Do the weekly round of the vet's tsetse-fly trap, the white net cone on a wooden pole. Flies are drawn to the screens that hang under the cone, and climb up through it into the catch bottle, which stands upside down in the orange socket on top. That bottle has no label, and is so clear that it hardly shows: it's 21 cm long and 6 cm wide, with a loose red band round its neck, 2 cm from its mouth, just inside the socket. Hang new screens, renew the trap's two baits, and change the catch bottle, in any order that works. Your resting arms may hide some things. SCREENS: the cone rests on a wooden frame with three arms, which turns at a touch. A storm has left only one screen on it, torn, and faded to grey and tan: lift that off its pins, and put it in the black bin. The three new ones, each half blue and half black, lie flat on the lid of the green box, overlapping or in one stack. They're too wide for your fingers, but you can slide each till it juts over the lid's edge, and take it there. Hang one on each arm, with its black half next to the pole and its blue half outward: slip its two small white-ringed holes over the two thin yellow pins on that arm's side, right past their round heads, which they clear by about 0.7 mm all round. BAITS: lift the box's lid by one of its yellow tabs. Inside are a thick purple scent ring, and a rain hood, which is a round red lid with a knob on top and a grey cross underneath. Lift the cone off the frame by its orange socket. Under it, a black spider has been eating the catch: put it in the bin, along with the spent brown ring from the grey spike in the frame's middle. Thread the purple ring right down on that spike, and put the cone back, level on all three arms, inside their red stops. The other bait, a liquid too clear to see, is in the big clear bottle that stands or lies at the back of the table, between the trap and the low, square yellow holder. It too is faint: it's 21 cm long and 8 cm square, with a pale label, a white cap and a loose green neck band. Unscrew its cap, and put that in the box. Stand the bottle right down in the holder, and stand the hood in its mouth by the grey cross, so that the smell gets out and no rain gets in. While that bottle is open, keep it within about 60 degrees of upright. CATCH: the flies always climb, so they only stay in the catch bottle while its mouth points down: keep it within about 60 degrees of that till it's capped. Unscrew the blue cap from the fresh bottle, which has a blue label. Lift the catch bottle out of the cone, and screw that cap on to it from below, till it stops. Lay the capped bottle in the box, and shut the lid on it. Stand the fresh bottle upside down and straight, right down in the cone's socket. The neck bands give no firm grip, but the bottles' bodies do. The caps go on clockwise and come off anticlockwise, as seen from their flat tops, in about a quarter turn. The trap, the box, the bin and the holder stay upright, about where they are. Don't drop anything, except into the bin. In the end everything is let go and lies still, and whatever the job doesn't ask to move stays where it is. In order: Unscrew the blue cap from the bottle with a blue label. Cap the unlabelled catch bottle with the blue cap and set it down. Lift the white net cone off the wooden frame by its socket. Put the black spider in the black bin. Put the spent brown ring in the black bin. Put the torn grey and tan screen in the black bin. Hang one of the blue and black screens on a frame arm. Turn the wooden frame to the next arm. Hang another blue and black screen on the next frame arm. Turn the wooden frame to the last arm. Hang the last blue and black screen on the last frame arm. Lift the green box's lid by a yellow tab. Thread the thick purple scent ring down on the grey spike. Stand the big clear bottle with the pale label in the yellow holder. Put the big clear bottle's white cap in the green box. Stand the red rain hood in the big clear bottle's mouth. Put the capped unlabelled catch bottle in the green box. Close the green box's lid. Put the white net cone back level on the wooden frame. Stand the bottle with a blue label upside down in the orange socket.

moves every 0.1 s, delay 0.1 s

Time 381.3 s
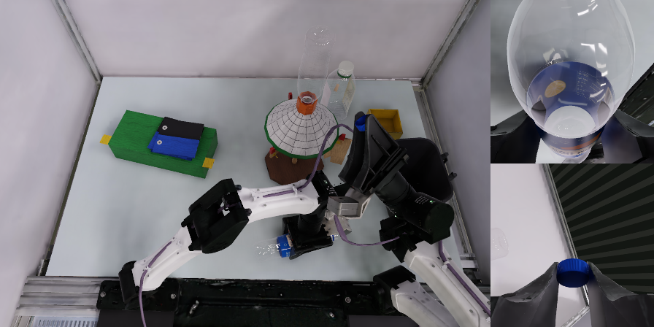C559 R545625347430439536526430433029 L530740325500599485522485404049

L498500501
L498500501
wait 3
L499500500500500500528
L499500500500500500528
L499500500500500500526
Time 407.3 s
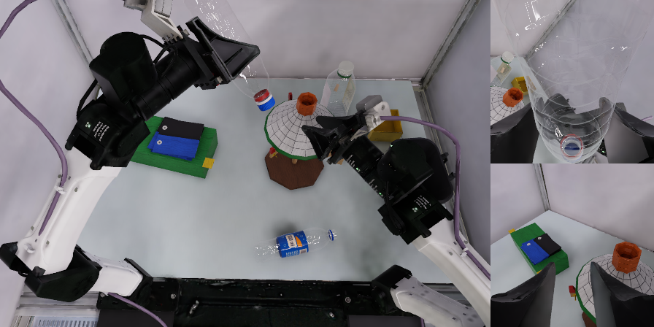C559 R531648363439490579579507561037 L500604366567496574555436446054

R551575479469514475500 L496613483493510545490
R549565475472513478500 L492611480494511545490
R539548477478510483500 L487607477495514545490
R531533481484508487500 L484605475495516545490
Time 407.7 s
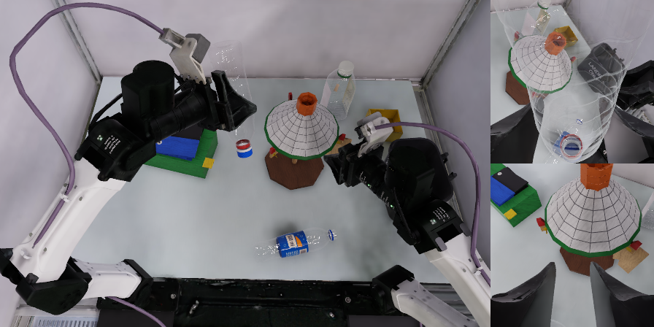C559 R545669358452524584587503549037 L499633361568526569572458445053

R520518488490505492500 L479603474495518545490
R511508494494503495500 L476602473495519544490
R506502498497502497500 L473602472495522544490
R504498500 L471601471495524545490
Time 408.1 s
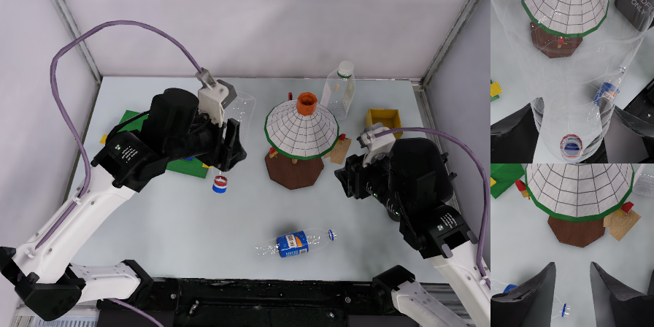C559 R551676354457536583589501545037 L495661354562554557574484434053

R503495501 L469597471494527544490
R502494501 L467595470494529544490
R502494501 L465595471492531543490
R501493501 L465596471491533543490
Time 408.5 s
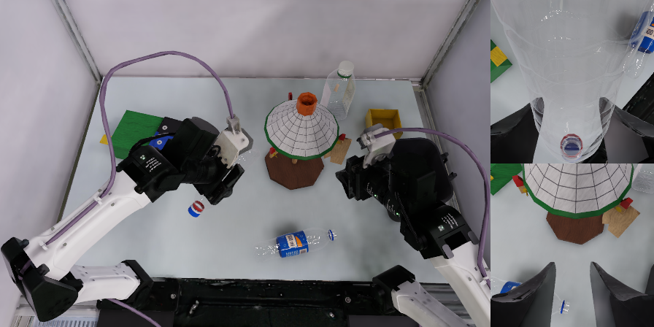C559 R551676354458537583589500545037 L487688346549577541557507418053

R500496501 L464596470488535543490
L463594468487537541490
L463589467486535537490
L464584467486532533490
